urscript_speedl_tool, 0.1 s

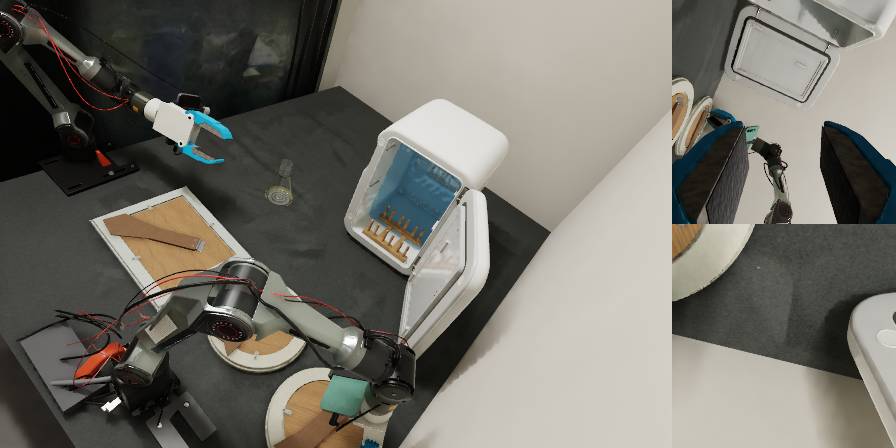R 302 826 251, 26 96 -2, 33 -7 94, 24. L -118 636 824, 90 1 -44, 20 -91 37, 49. Camera 863, 19 69 70, 96 -27 0

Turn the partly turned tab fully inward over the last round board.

speedl(in_tool([0.000, 0.000, 0.000, 0.00, 0.00, 0.00]), a=5) # right
rq_move(215) # right
speedl(in_tool([0.000, 0.000, 0.000, 0.00, 0.00, 0.00]), a=5) # left
rq_move(175) # left
